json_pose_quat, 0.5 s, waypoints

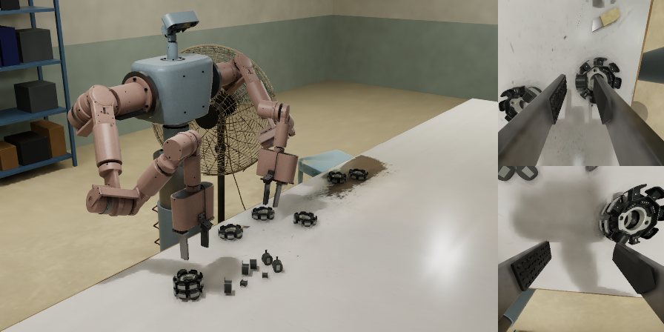R 428 -420 91, 1 -2 -100, 0 -100 2, 82. L 406 30 67, -1 -25 -97, -100 5 0, 34. Camera 1332 -1479 851, -53 78 -34, 83 56 0
{"right": {"position": [0.428, -0.420, 0.091], "rotation": [0.010, 1.000, 0.000, 0.006], "gripper": 0.082}, "left": {"position": [0.406, 0.030, 0.067], "rotation": [0.092, 0.682, -0.720, 0.089], "gripper": 0.034}}

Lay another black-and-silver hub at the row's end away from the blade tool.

{"right": {"position": [0.426, -0.419, 0.089]}, "left": {"position": [0.462, 0.038, 0.064], "rotation": [0.066, 0.848, -0.515, 0.106]}}
